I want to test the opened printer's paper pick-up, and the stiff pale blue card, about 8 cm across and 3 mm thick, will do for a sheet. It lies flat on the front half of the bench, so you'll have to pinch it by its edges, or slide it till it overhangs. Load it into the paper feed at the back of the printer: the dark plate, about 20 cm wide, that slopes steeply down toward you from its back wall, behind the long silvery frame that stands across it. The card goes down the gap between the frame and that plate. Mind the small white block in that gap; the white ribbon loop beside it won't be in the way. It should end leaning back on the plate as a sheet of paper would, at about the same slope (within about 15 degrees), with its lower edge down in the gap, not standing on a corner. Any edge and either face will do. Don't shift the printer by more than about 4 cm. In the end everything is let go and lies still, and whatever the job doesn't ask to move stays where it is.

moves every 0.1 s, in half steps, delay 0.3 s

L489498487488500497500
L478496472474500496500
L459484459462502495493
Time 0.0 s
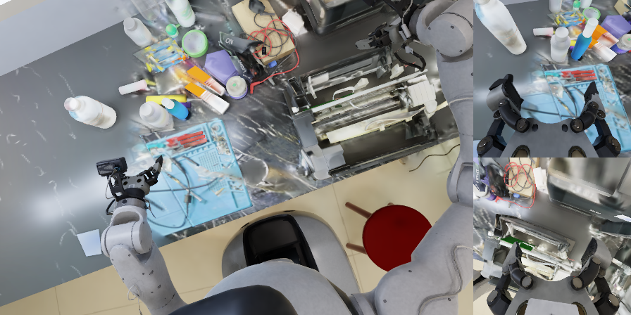C581 R561695348465584541576500565121e602665250 L401715271484555582598501519121e431713151

L449482448452502492494
L440478446448500493491e217348478
L432486433440504499495e215274469
L424496417435496496492e288258483
L408498407433486495494e358270497
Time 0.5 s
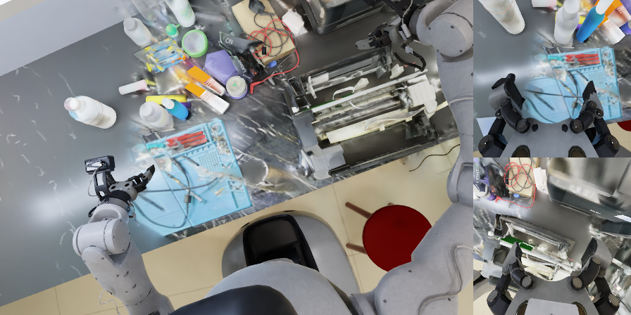C581 R561695348465584541576500565121e602665250 L396714262492577563598496517115e413705157

L401502409446472495491
L415512419457464491494
L431526423468456490495
L432530427477448494500
L441538431483446494500
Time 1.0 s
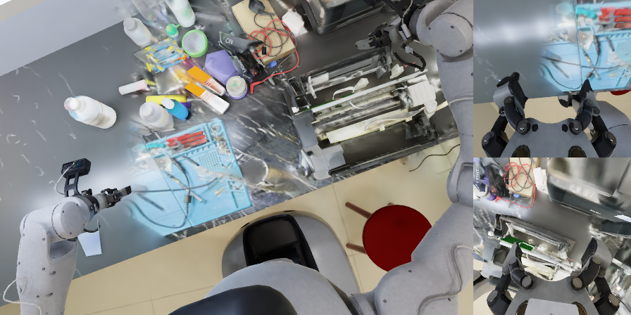C581 R561695348465584541576500565121e602665250 L381714243497598519596498528103e373662153

L446542435487446495500
L447542439493444496500e501458465
L451542442496444499500e502454468
L450544438496442501500
L455544441496444501500
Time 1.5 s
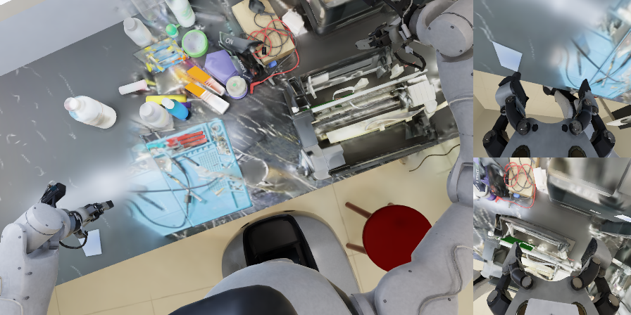C581 R561695348465584541576500565121e602665250 L366723227501600502573498569100e371652147

L456546439496444501495
L455546441498444500495
L456544439496444501500
L454544439496444501500
L462540447496450501500
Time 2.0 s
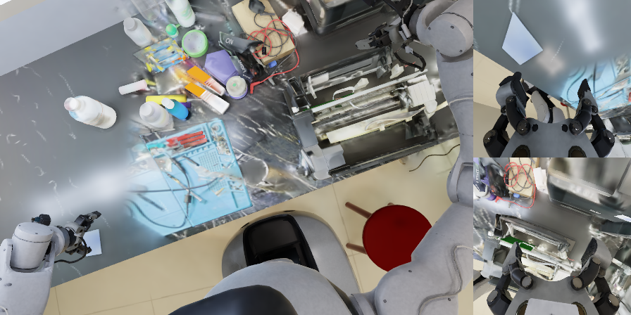C581 R561695348465584541576500565121e602665250 L355733214501600502530498595098e372643141

L465536452496456501500
L476524465498468500500
L482516475498478500500
L489508487500490502500
L496504493
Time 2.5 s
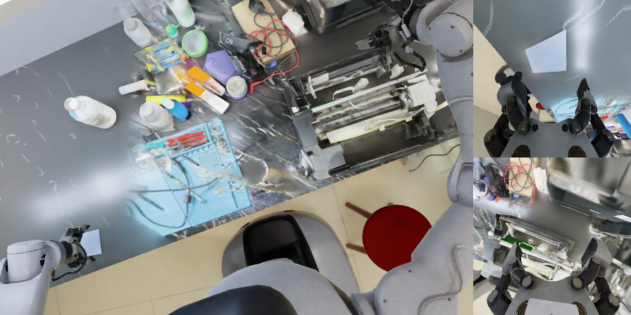C581 R561695348465584541576500565121e602665250 L346743203501600501486499599096e372639139

hold
hold
hold
L502506499
L502512500
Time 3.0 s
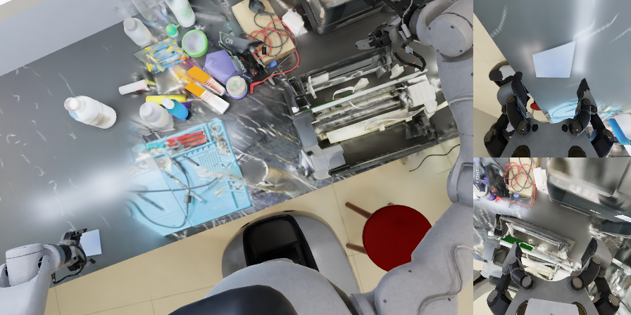C581 R561695348465584541576500565121e602665250 L344744201500600501479499598096e373639139

L504514501
L504514501
L504514501499500498500
L504514501
L503512503
L503512505
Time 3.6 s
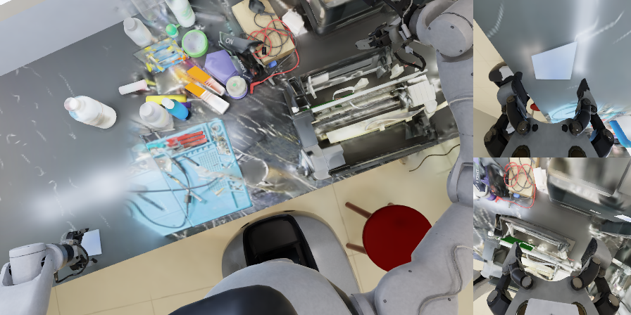C581 R561695348465584541576500565121e602665250 L345747200500600500480500598096e372640139

L503512503
L503514503
L504514501
L504514501
L502512500
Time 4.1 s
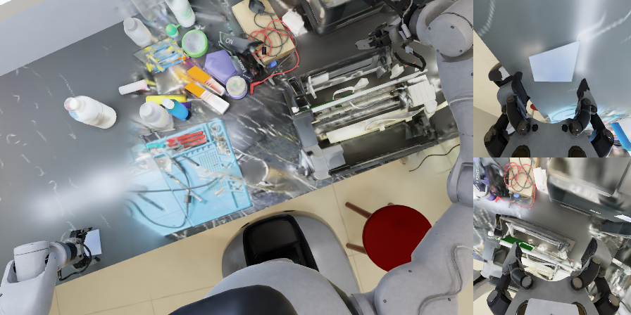C581 R561695348465584541576500565121e602665250 L346749201501600500480500598096e372643140

L502514500
L500512500
L500508500
L500506500
L502506500
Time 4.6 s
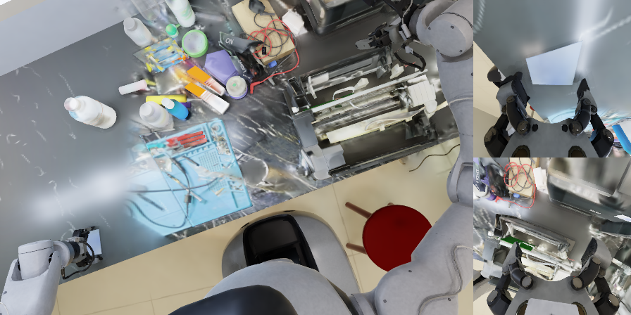C581 R561695348465584541576500565121e602665250 L346752201501600500479500598096e372645140

L502508500
L502508500
L502508500
L500500500
hold
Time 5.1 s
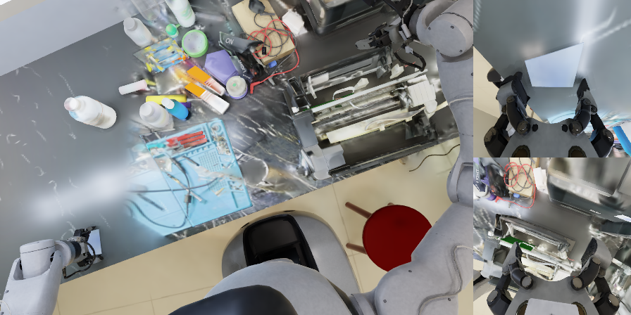C581 R561695348465584541576500565121e602665250 L346754201501600500479500598096e372646141

L500498500
hold
L500496500
L502496500
L500496500498500500474
L500498500498500500474
L501498504500500500483
L501500502500500500494
L501500502500500500494
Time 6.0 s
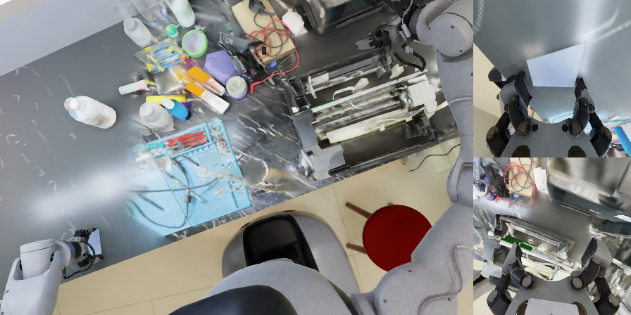C581 R561695348465584541576500565121e602665250 L346753201501600499480501598082e372646141

L501500502500500500494
L501500502500500500504
hold
L500494500
L500490500
L498476500
L498466500
L496464501
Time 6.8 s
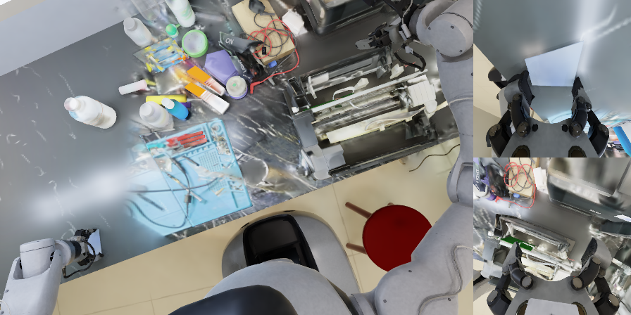C581 R561695348465584541576500565121e602665250 L346753201501600499480501598077e372645141

L496468499
L497480497
L499492498
hold
hold
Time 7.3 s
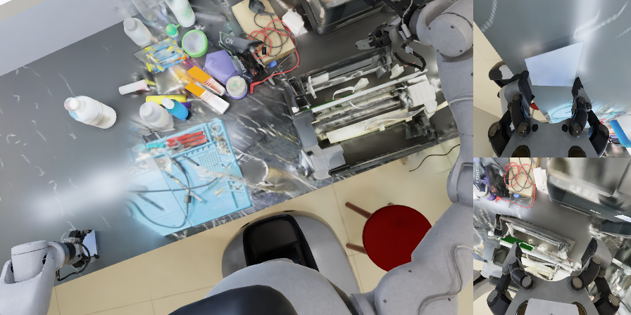C581 R561695348465584541576500565121e602665250 L346746202501600500480500598077e372641139

L497500497
L497498497
L497498497
hold
hold
